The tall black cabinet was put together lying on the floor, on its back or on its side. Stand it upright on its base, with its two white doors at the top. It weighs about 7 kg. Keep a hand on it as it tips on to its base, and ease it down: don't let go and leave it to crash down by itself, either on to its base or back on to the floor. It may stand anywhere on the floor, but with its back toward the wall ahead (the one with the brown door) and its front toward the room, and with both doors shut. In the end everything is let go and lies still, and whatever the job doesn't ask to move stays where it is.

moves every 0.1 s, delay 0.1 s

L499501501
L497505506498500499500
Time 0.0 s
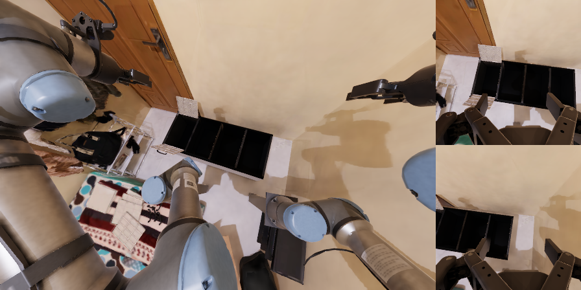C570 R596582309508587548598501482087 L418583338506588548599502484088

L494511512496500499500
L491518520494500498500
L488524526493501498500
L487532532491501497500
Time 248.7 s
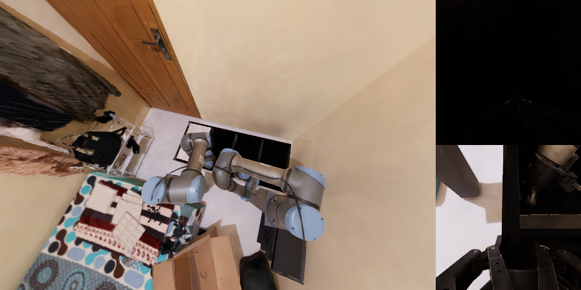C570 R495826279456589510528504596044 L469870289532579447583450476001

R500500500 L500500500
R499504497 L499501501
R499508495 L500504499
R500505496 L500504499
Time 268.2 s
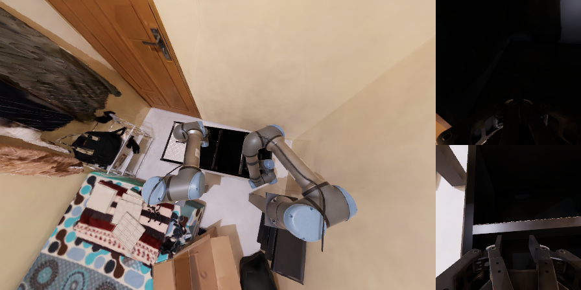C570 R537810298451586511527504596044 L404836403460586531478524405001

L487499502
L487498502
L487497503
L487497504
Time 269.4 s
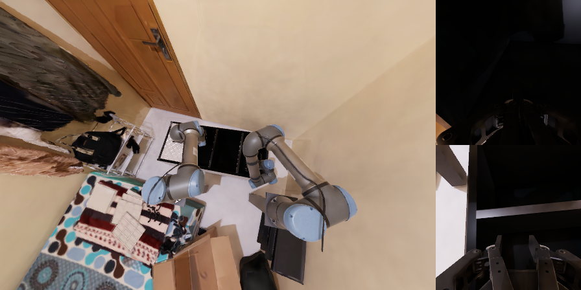C570 R537810298451586511527504596044 L394836404459586530479524405001

L487499502
L487499502
L487498503500499501500
L486498503
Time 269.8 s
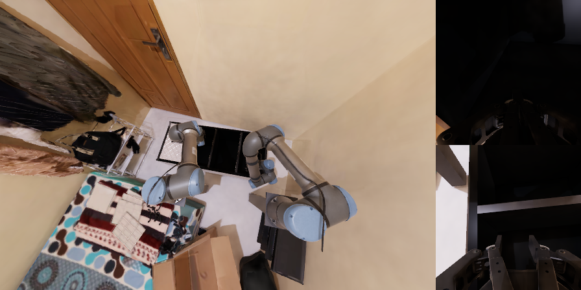C570 R537810298451586511527504596044 L390836404459586530480524405001

L487498503
L486498502501499501500
L487498502
L487498502501498500500
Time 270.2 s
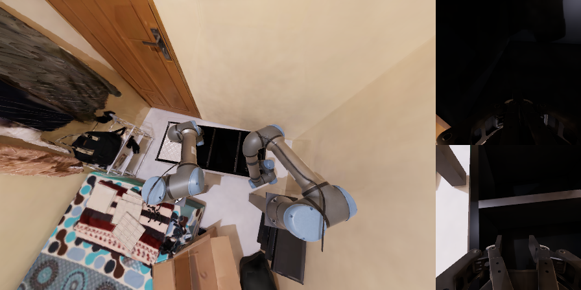C570 R537810298451586511527504596044 L387836405458586530481524405001

L487499502
L487499502
L486498504
L487498503
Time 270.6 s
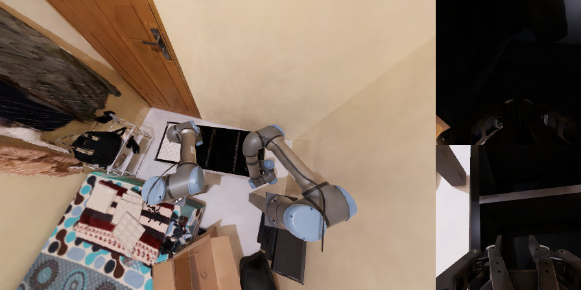C570 R537810298451586511527504596044 L384836405459586530482524405001

L487498502
L487498502
L486498502
L486498503500499501500
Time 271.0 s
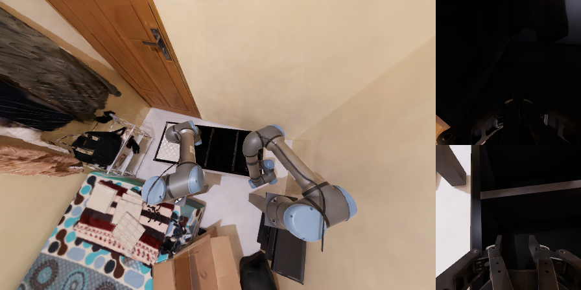C570 R537810298451586511527504596044 L380836406459586530482524405001

L487498502
L487498502
L487498502
L490498502
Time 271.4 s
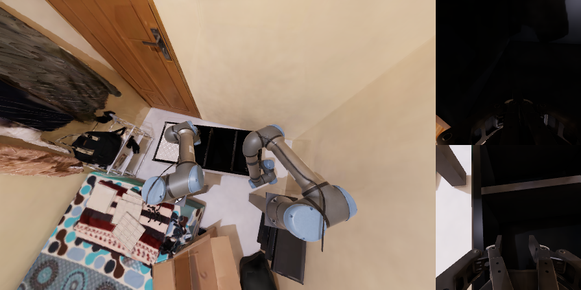C570 R537810298451586511527504596044 L376836406458586529482524404001

L491499502500498500500
L491499502
L490499502
L490498501
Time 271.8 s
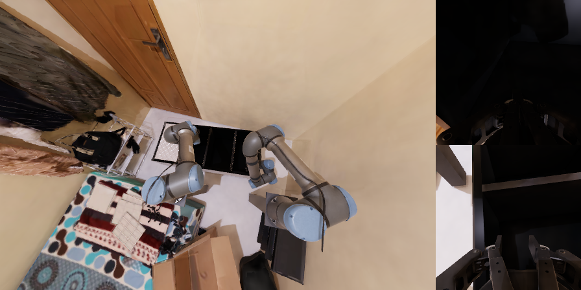C570 R537810298451586511527504596044 L375836407458586528483523404001

L492498501
L492498501
L492498502
L493498502
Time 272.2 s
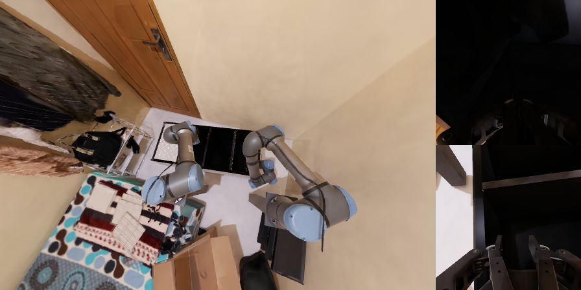C570 R537810298451586511527504596044 L373836407458586528483523404001

L493498501
L494498501
L493498501
L493498501
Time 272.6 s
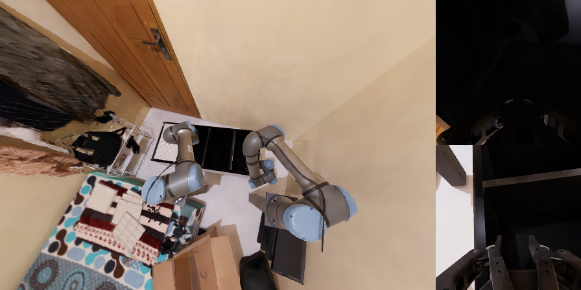C570 R537810298451586511527504596044 L372836407458586528483523404001

L493498501
L494498501
L494499501
L494499502
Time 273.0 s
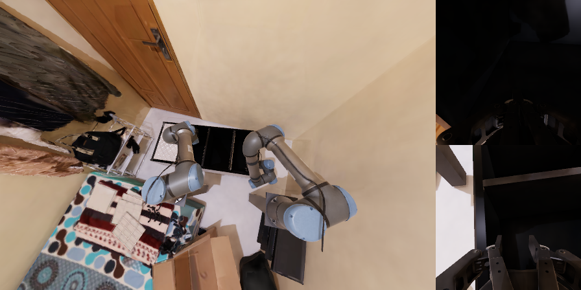C570 R537810298451586511527504596044 L371836407458586528483523404001

L493498502
L494498501
L493498501
L493498501
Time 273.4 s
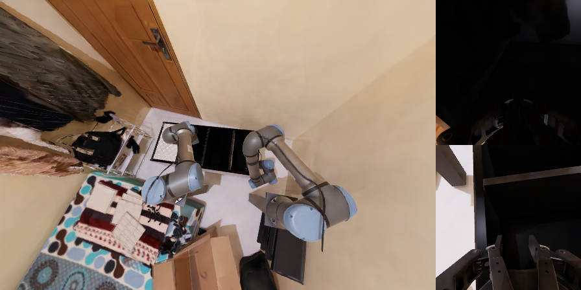C570 R537810298451586511527504596044 L370836407458586528483523404001

L494498501
L496498501
L497498501
L497498501
L497498501
L497498501
L496498501
L496498501
L497498501
L497498501
L497498501
L497498501
L497498501
L496498501
L494498501
L493498501
L491498502501499501500
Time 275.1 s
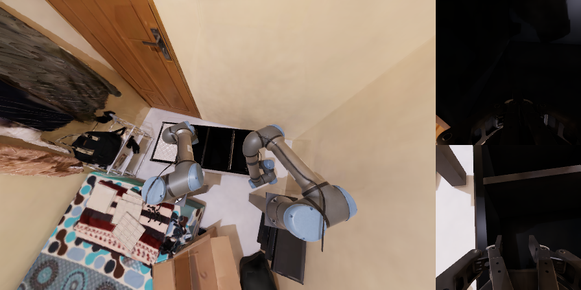C570 R537810298451586511527504596044 L369836407458586528483523404001

L491498502
L490498502
L488498502
L487498502500499500500
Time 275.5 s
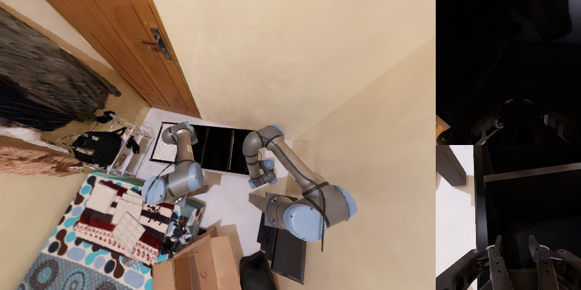C570 R537810298451586511527504596044 L367836407458586529484524404001

L487498502
L487498502
L485497504501499501500
L485497503
